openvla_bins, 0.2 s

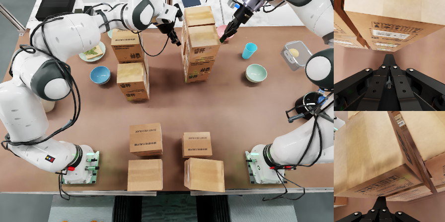R 294 -380 891, -51 60 62, 12 -66 74, 0. L 62 -360 886, 50 32 80, 18 87 -46, 1. Camera 1025, -1 -36 -93

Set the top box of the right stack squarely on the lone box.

121 126 129 128 128 128 0 142 125 129 128 127 128 0
